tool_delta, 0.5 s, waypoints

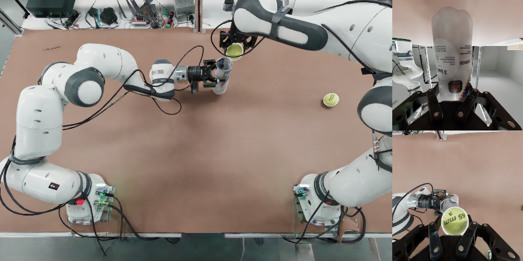R 147 702 616, -5 100 -2, 100 5 4, 68. L 120 840 620, 99 -10 -3, 3 1 100, 74. Camera 1037, -2 93 36, 100 2 0

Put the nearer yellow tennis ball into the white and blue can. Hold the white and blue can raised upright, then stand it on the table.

R506488493495502503459 L497534518496497500460
